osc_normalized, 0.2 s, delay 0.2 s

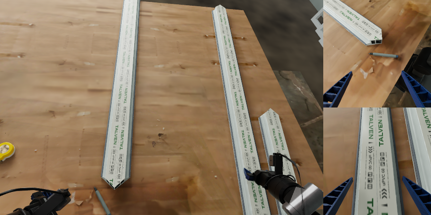R 375 -377 60, 61 -7 -79, -13 -99 -1, 100. L 270 370 152, 41 -53 -74, -79 -61 0, 100. Camera 145 203 941, 53 -18 -83, -9 -98 15

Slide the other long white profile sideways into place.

[0.010, -0.003, -0.090, 0.000, 0.000, 0.000, -1.00, 0.000, 0.000, 0.000, 0.000, 0.000, 0.000, -1.00]
